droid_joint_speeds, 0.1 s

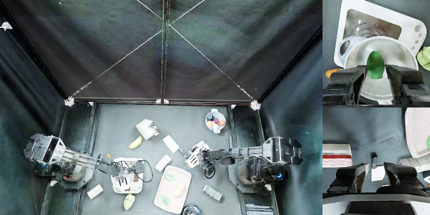R joints -10 -6 52 -25 20 -118, 89 -146 53, 22 39 -90, -67 72 15, 30. L joints -10 -2 38 5 57 -32, -35 202 73, 8 3 -100, -94 -32 -9, 31. Camera -228 13 1254, 45 -1 -89, 2 -100 1

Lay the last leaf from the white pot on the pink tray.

[-0.06, 0.10, -0.11, 0.01, 0.01, 0.01, 0.55, -0.02, -0.22, -0.31, -0.02, 0.52, 0.03, 0.55]
